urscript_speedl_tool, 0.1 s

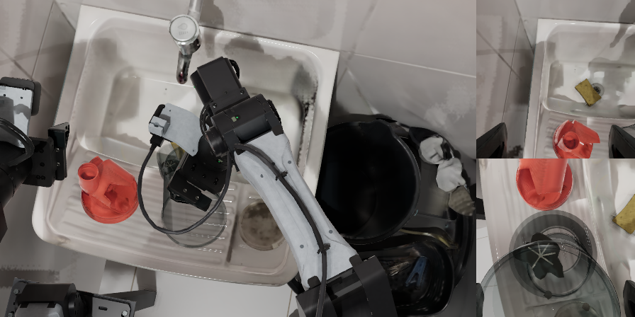R -74 943 163, -47 87 -13, 35 32 88, 98. L -268 804 196, 9 76 65, 99 0 -13, 72. Camera 1073, 0 98 19, 100 0 0

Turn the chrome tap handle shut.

speedl(in_tool([-0.012, -0.003, -0.021, 0.00, 0.00, 0.00]), a=5) # right
rq_move(0) # right
speedl(in_tool([0.000, 0.000, 0.000, 0.00, 0.00, 0.00]), a=5) # left
rq_move(67) # left
